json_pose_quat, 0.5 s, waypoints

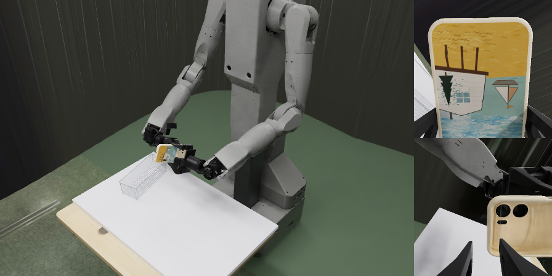R 525 -16 211, 4 100 8, 89 -7 45, 26. L 601 20 252, 14 -99 1, -46 -6 89, 81. Base. Camera 1543 1090 1305, -61 -56 -56, -68 74 0
{"right": {"position": [0.525, -0.016, 0.211], "rotation": [0.372, -0.365, -0.570, -0.635], "gripper": 0.026}, "left": {"position": [0.601, 0.020, 0.252], "rotation": [0.676, 0.695, -0.117, 0.217], "gripper": 0.081}, "base": [0.000, 0.000, 0.000]}

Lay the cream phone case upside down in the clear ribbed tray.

{"right": {"position": [0.529, -0.003, 0.216], "rotation": [0.375, -0.367, -0.565, -0.637], "gripper": 0.027}, "left": {"gripper": 0.071}}
